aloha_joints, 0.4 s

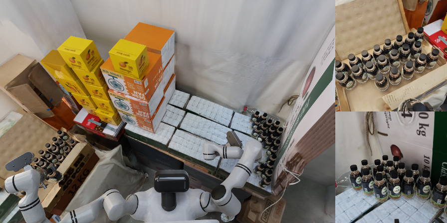R joints 59 61 -149 -119 51 117 145, 326 -449 144, 30 -76 -58, -93 -36 -1, 62. L joints 50 -35 12 85 78 107 -195, 155 573 330, 37 26 -89, 58 -82 0, 25. Camera -141 -12 1303, 54 1 -84, -3 -100 -2
[0.873, -0.606, 0.208, 1.477, 1.356, 1.864, -3.401, 0.39, 1.036, 1.069, -2.596, -2.075, 0.887, 2.049, 2.525, 0.97]

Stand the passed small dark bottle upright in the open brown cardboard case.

[0.887, -0.525, 0.338, 1.252, 1.439, 1.807, -3.420, 0.00, 1.057, 1.066, -2.648, -1.951, 1.087, 2.081, 2.722, 0.98]
